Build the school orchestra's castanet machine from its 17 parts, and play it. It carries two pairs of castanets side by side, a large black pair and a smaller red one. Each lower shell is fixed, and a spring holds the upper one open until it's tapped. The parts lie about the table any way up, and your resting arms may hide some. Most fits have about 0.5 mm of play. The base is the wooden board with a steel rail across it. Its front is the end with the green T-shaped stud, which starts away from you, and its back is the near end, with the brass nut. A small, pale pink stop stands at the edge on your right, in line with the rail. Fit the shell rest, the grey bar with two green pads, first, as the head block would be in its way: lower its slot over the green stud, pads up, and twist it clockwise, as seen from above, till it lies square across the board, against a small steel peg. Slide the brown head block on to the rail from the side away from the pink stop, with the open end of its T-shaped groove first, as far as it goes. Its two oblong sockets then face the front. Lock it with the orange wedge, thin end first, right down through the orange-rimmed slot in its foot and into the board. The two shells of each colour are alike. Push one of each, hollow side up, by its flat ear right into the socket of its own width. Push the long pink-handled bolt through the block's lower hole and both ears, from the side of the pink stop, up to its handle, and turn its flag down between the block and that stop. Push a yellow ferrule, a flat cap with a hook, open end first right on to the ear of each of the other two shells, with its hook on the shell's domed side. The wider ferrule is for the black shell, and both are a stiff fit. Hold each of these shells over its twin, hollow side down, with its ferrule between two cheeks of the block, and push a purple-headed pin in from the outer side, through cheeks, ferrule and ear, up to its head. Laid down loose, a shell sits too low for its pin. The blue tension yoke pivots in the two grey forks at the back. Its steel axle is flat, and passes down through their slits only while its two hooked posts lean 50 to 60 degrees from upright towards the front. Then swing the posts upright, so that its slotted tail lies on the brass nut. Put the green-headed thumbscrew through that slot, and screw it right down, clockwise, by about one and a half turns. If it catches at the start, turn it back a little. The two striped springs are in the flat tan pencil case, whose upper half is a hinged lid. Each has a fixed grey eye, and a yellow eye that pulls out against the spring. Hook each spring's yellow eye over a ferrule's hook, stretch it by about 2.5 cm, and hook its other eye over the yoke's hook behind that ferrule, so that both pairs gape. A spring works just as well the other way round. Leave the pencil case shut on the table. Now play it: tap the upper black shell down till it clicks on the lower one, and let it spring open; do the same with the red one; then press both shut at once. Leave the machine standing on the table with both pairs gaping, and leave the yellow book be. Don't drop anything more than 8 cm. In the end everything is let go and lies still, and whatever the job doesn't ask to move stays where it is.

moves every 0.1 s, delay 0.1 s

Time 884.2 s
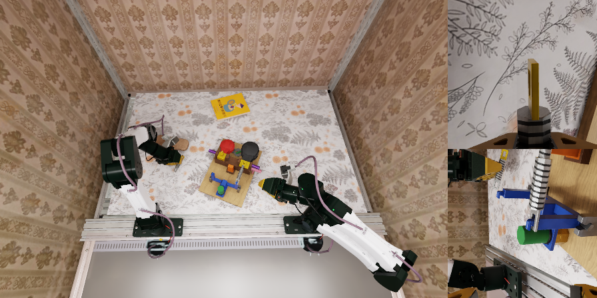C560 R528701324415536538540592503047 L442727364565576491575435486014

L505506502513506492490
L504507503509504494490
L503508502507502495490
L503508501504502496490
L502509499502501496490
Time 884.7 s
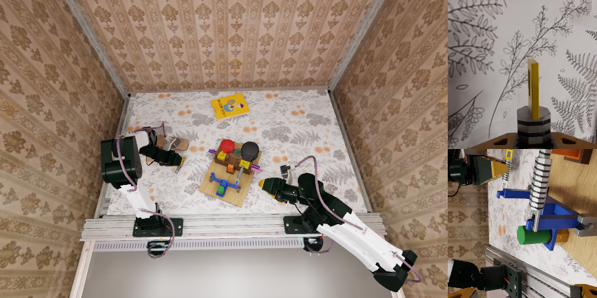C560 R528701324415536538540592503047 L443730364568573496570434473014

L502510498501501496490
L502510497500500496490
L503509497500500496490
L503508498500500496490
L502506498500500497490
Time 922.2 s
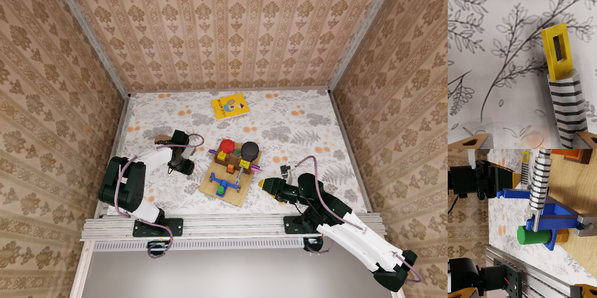C560 R528701324415536538540592503047 L447733359509599513592497462039

L495504500
L495504500
L495504500
L495504500
L495504500
L495504500
L495504500
L495504500
L495504500
L495504500
L495504500
L495504500
L495502500
L495500500
L496496500
L497491500
L497486500501500501500
L498481501
L500475501501499500500
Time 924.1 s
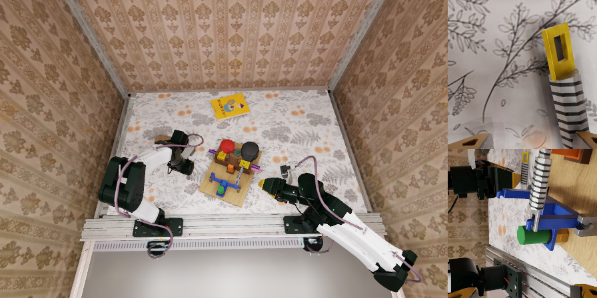C560 R528701324415536538540592503047 L447733359509599513592497462040

L504469502502498499500
L509462504504494499500
L513459503505490499500
L514459500505486499500
L516461497504484499500
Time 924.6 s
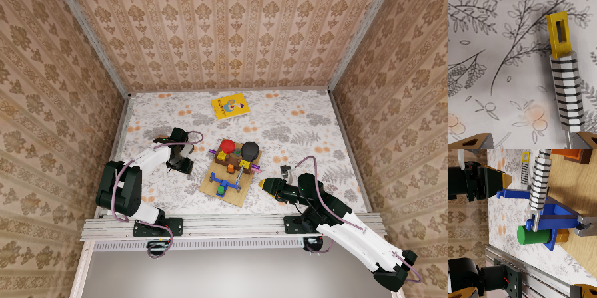C560 R528701324415536538540592503047 L447727358507599513594498466040

L512466497504484500500
L510470499504486499500
L506475500504490499500
L505478503504493499500
L505479504504495498500
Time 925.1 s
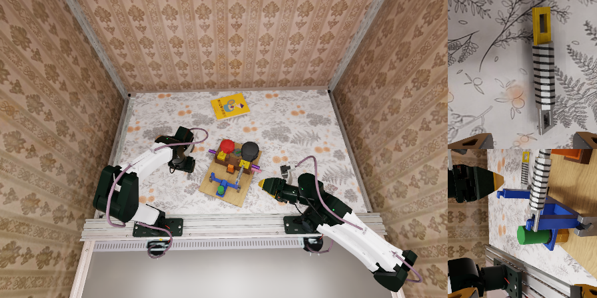C560 R528701324415536538540592503047 L449722356503599513597500478040

L507480506505497498500
L507480506505497497500
L507480506505498497500
L507480506505498497500
L507480506505498497500
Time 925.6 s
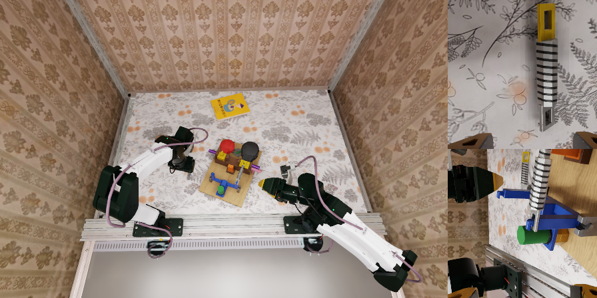C560 R528701324415536538540592503047 L449722356502599513598501480040

L507480506505498497500
L507480506505498497500
L507480506505498497500
L507483505504499498500
L504490502
L501498500
hold
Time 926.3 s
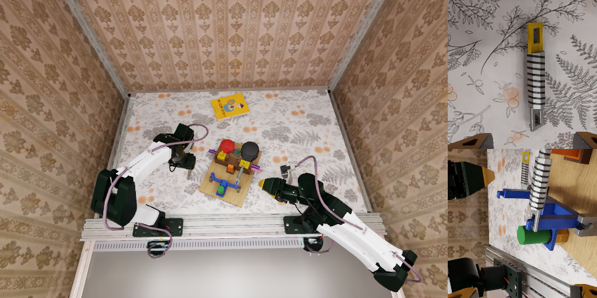C560 R528701324415536538540592503047 L451717357504598518598499481040

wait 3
L501504501
L502508501
L504518502
L505529503499499499500
L504538503
L502541502
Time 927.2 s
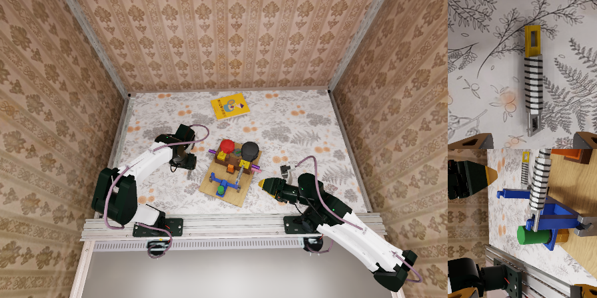C560 R528701324415536538540592503047 L452719358504598517598499481040

L503534503
L503528505
L502525504
L501524502
L500523500
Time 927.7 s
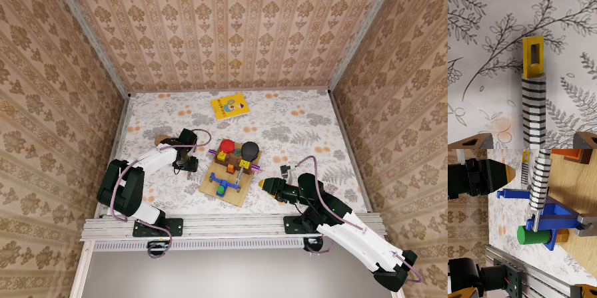C560 R528701324415536538540592503047 L452728359504598517598499482040

L499522500
L499520499
L499520498
L499520497
L498519496
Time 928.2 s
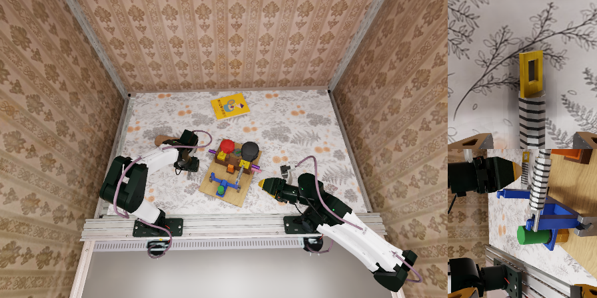C560 R528701324415536538540592503047 L453731361504598518598499482040

L498518495
L498516495
L498515495
L497515494
L497515494
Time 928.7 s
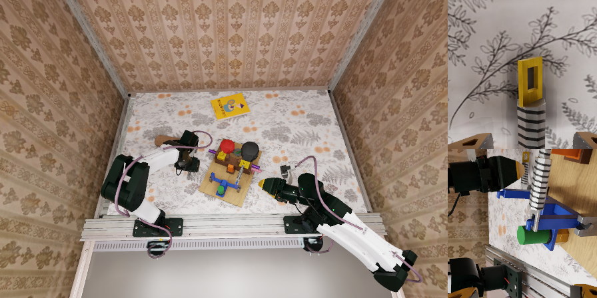C560 R528701324415536538540592503047 L453732361505598519598499482040

L497514493
L497514493
L497514493
L497514493
L497514493
L497514493
L498512494
L500507498
L501502500
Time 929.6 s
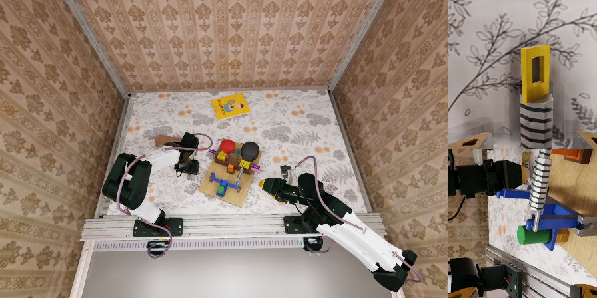C560 R528701324415536538540592503047 L452735359503599516598500482040

hold
hold
hold
hold
L501501499500501499460
L501501499500501499460
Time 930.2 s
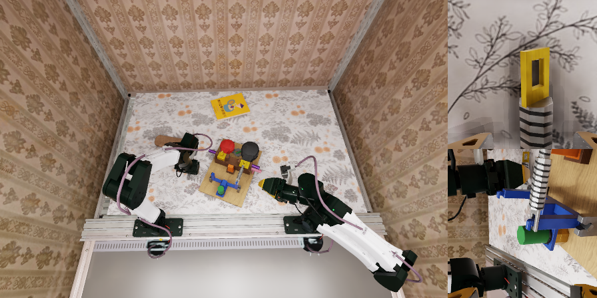C560 R528701324415536538540592503047 L452736360504599517598499482028

L501500500500500499484
L500500500500500500487
L500500500500500500487
L500500500500500500487
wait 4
R497499501501498499500 L501497500
R494499503502497497500 L500494500
R487499506505494494500 L500485500
R479495508509491492500 L500477500
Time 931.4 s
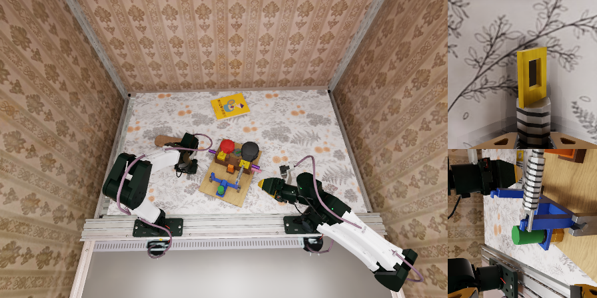C560 R527703324416540537543590501047 L452736360504599517598499482014

R472488511514488492500 L501466501
R468481515518486493500 L502456503
R467479519521485493500 L508451505501501495490
R467479520522485493500 L512452501499502493490
R466480518521483493500 L522455498495503488490
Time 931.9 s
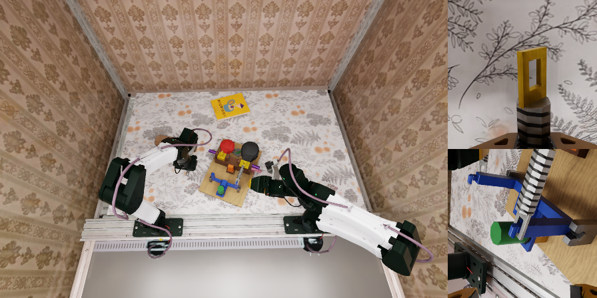C560 R518706327419552526557581516047 L453726360505598517598498482014

R467482517520483494500 L529457495493504484490
R476484513516487496500 L525466495494503486490
R477485511516487497500 L529467493493504484490
R475487510515486495500 L533467492491505482490
R477490509512487496500 L531468495492504483490
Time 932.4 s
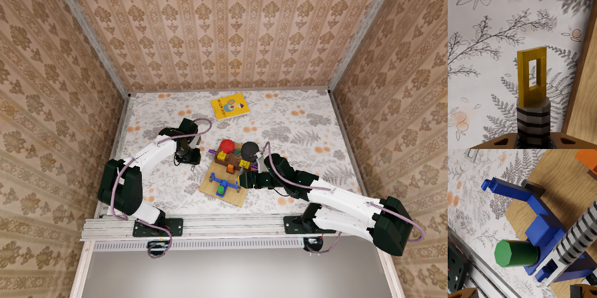C560 R509705332421558521561570537047 L461716361521597510596482479014

R476491509512486495500 L534467496491504482490
R476492509513485494500 L536468493489505481490
R478493507511486495500 L532472493490505483490
R479495505510486495500 L535469493490505481490
R481498504508486494500 L538466492489505480490
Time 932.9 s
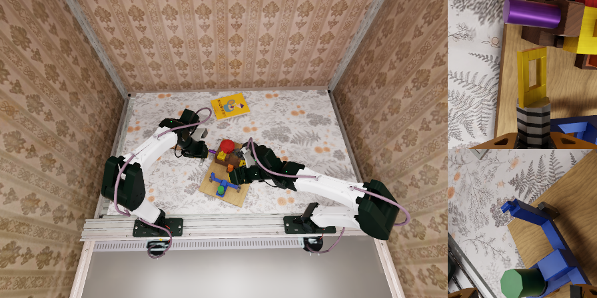C560 R500703337423561518559559555047 L472707362540592502590461478014

R484499502506488494500 L534469493490504482490
R487500500505489495500 L535469493491505481490
R491502497503490495500 L535470491490505481490
R494503496501492496500 L532478493490505483490
R496503495500494497500 L526485495492504485490
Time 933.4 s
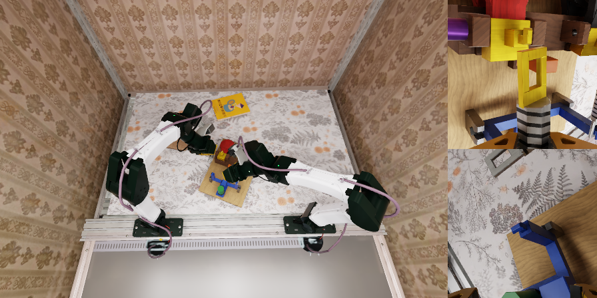C560 R495702340424563516556551565047 L482700362557582492579443478014

R498502494499495497500 L518496496494503488490
R498502494498496498500 L512502498496503490490
R498502495498496498500 L509507499497502492490
R498502495498497498500 L507511499498502493490
R498502495498497498500 L507509500499502494490
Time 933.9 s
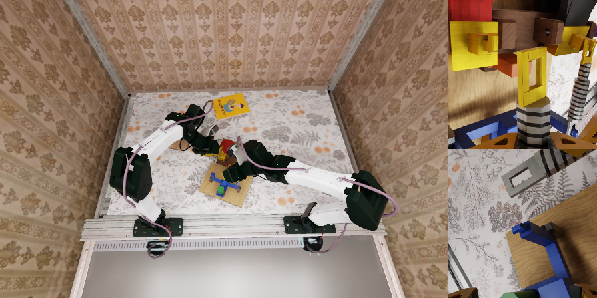C560 R495702340424564515555550567047 L486702361563576485574435480014

R498502495498497498500 L506506501500502494490
R498502495498497498500 L506504503500502494490
R498502495498497498500 L505505502500502494490
R498502496498497498500 L504504502500502494490
R498501496498497499500 L504503501500502494490
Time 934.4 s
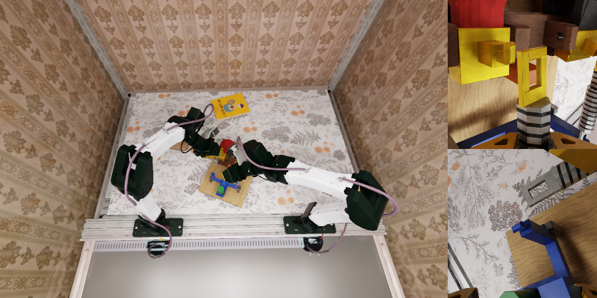C560 R495702339425564514555550567047 L487707361564575485572434481014

R498501496498497499500 L504502501500503494490
R499501496498498499500 L504500500500503495490
R499501497 L504499499500503495490
R499501497 L504497499500502495490
R499501497 L504496499500502495490
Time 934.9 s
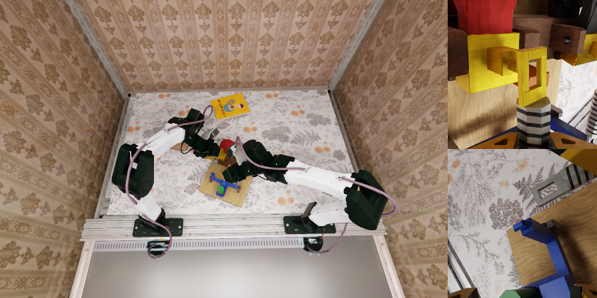C560 R495703339425564514555550567047 L487709362565574485572433480014

R498501497 L504496499500502496490
R498501497 L504495499499502496490
R499501497 L503496498499502496490
R499501497 L504495499499502496490
R499501497 L504495498499502496490
R499501497 L503495499499502496490
R499501497 L503495499499502496490
R499501497 L504495498499502496490
R499501498 L504495498499502496490
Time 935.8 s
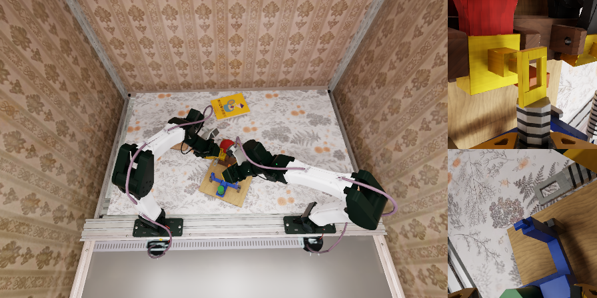C560 R495703339425565513555550567047 L487709362566574485571433480014

L504495498499502496490
L504495498499502496490
L504495498499502496490
L503496499500502497490
L502498499
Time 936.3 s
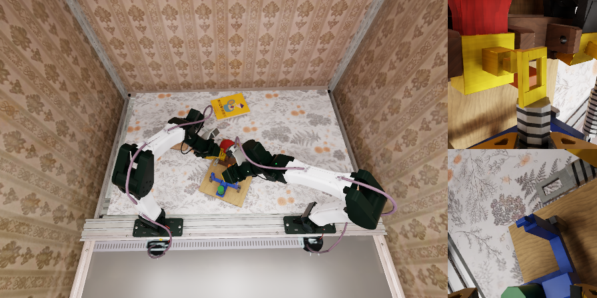C560 R495703338425565512554550567047 L487708361567573484570431480014

L500500498499501499490
hold
hold
hold
hold
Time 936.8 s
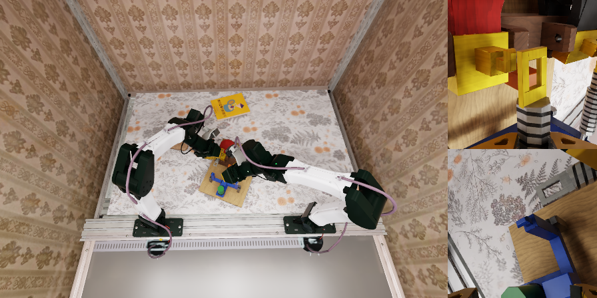C560 R494703338425565512554550567047 L488708361568572483569430480014

L499502499
L500502500
L500504500499501499490
L499506500499502499490
L499505501
L500504501
L501502501
L502500501501501499490
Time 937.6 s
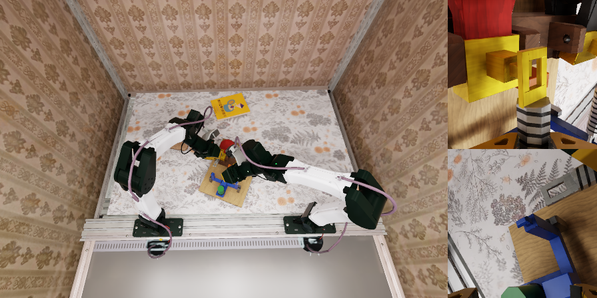C560 R494703338425565512554550567047 L487710361568571481568430480014

hold
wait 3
L501500500
L501501501
hold
L500502501
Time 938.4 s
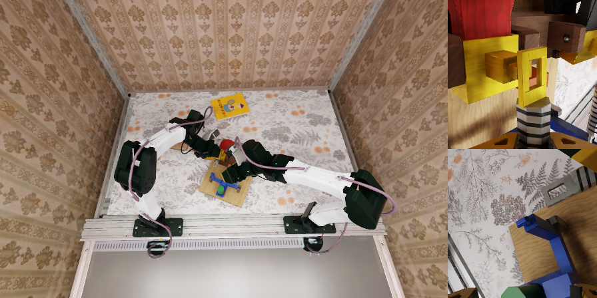C560 R494703338425565512554550567047 L487711361568571481568429479014

L501502501
L501502501
L500503501
L500503500
L500503500
L500504500
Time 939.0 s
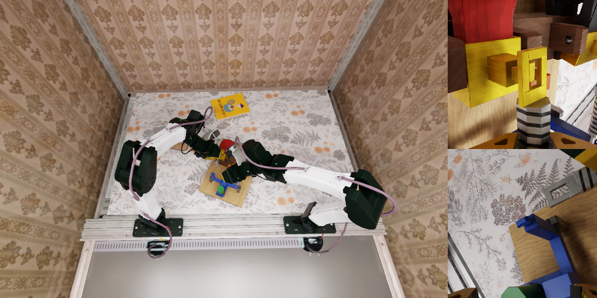C560 R494703338425565512554550567047 L488711362568571481567429479014

L500503500
L500503500
L500502500
L500502500
L500502500
L500502500
hold
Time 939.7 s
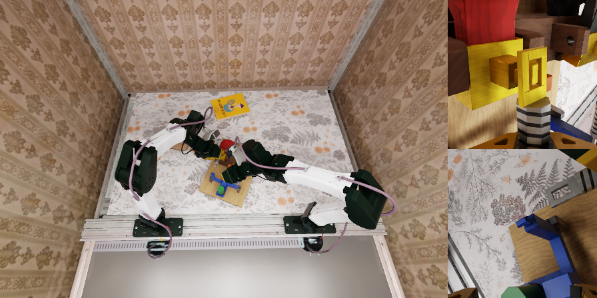C560 R494703338425565512554550567047 L488712362568571481567429479014

hold
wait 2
L500501499
hold
L500502500
L500502500
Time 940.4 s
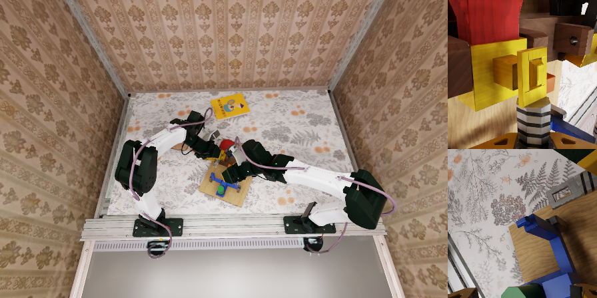C560 R494703338425565512554550567047 L487712362568571481567429479014

L500503500
L500504500
L500503500
L500503500
hold
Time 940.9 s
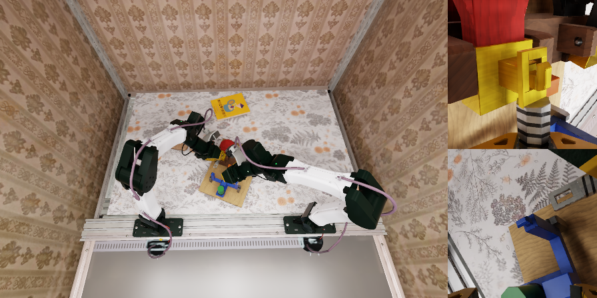C560 R494703338425565512554550567047 L488713362568570481567429479014

hold
hold
hold
L499501499501500501507
L499501498
L498501496
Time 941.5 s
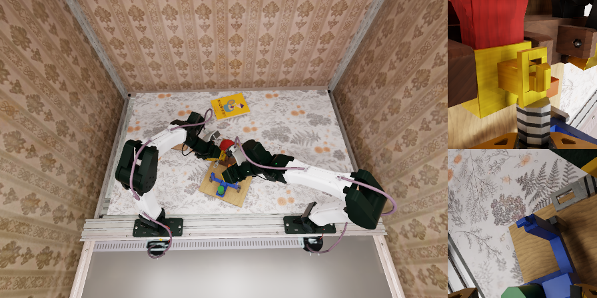C560 R494703338425565512554550567047 L488713362569570481567429478014

L497501495
L496500494
L494500493500499503500
L494499493499499504500
L493498491497499504500
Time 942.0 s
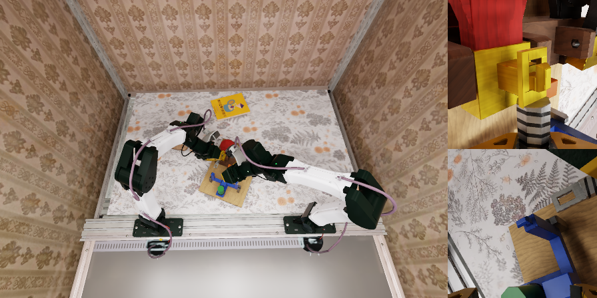C560 R494703338425565512554550567047 L488714362570569482565427478014

L493498490496499505500
L492497488495499505500
L492497487495500506500
L492496486494499506500
L492497486494499506500
L491496487494499506500
L491497488494499506500
L492497488494499506500
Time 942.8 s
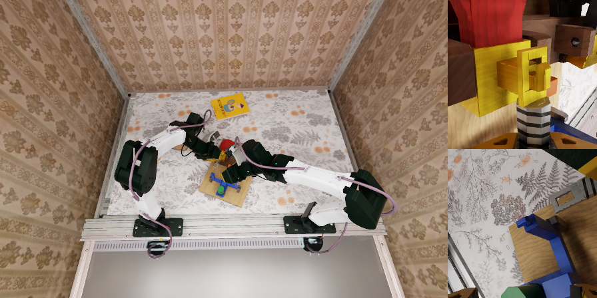C560 R494703338425565512554550567047 L488714361570569482565427478014

L492497488495499506500
L492497488495499506500
L492497488495499506500
L492497488495499506500
L492497489495499506500
L492497488495499506500
L492497489495499506500
L492497489495499506500
L492497489495499506500
L492497489495499506500
L492497489495499506500
L492497490495499505500
L493498492496499505500
L495499496498499504500
L496499498499499503500
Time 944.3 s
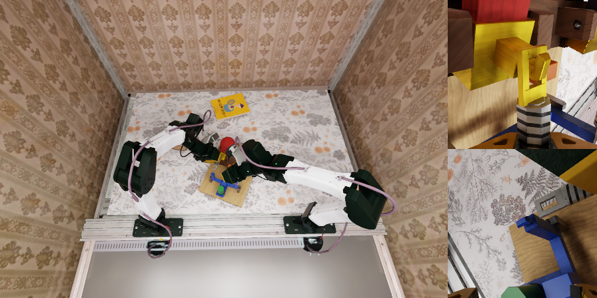C560 R494703338425565512554550567047 L486713359569569479567428481014

L497499499500499503500
L497499499500499503500
L497499498499499503500
L497498497498499504500
L497497494497499504500
L496496492496499505500
L497496491495499505500
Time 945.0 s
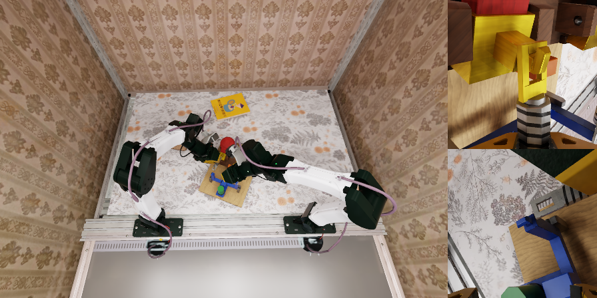C560 R494703338425565512554550567047 L486713358568569478567428482014

L497495490495500506500
L497496490495500505500
L497496490496499504500
L497496489497499504500
L497496488497499504500
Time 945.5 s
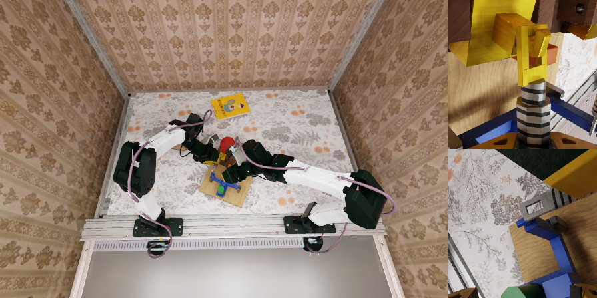C560 R494703338425565512554550567047 L486712356567570475569429484014

L497497489497500503500
L497497490497500502500
L498498491497500502500
L498498491497500502500
L498498491497500502500
L498498491
L498498491
L498498491
L498498491
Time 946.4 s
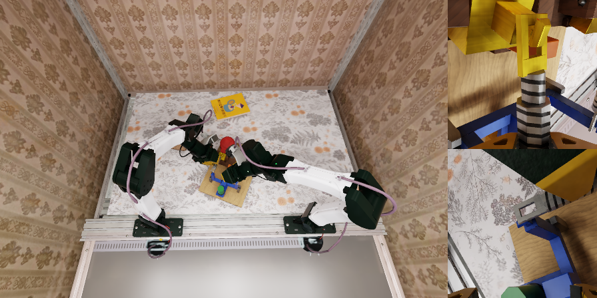C560 R494703338425565512554550567047 L485711355565571475570430485014

L498498492
L499499494
L500500496
L500500497
L500500497
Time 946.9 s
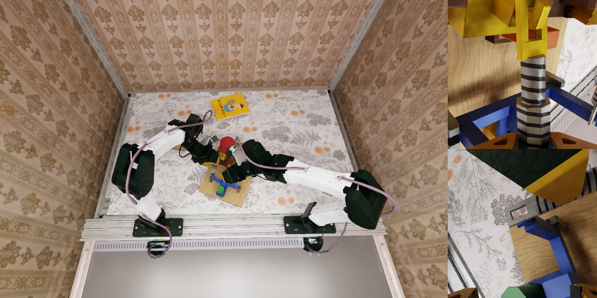C560 R494703338425565512554550567047 L485711354564572474571431486014

L500500497
L500500497
L500500497
L500500497
L500501498
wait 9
L500501498500500499500
L500501498
L499502498502499498500
L499503500503499498500
L499503500503499498500
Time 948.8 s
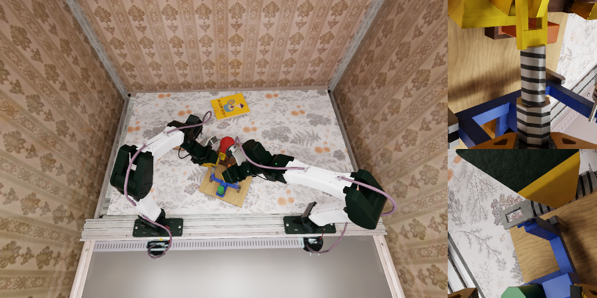C560 R494703338425565512554550567047 L484711353565572475571431485014

L499503502503499498500
L499503503503499498500
L499503502502499498500
L499502503
L499502503
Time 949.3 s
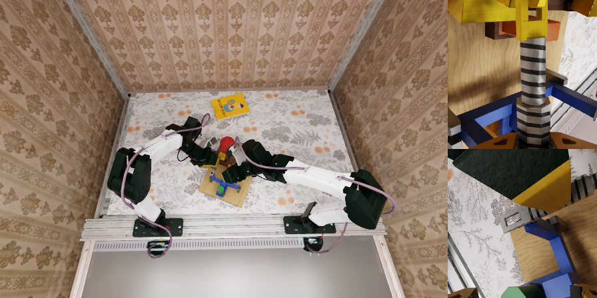C560 R494703338425565512554550567047 L484711352566572477570430483014

L499501503
L499501503
L499501503
L499501503
L499501503
L499501503
L499501502
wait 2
L500502501501499499500
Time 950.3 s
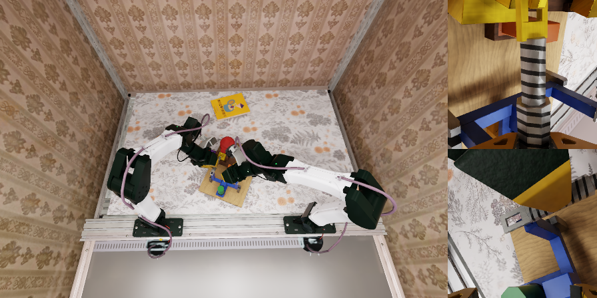C560 R494703338425565512554550567047 L484712352567571478569430483014

L500502501503500499500
L500503501504500499500
L499503501504500499500
L499503501504499499500
L499503501505499499500
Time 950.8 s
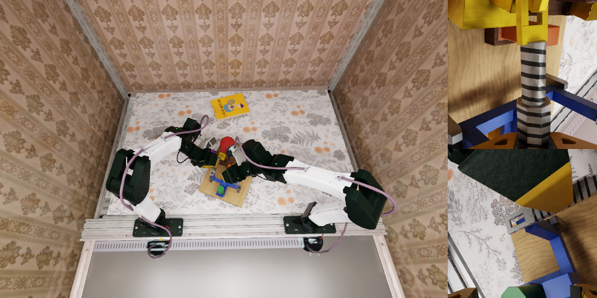C560 R494703338425565512554550567047 L484712352568570480567429481014

L499503501505500499500
L499502502504500499500
L498502502503500500500
L498501502
L499501501
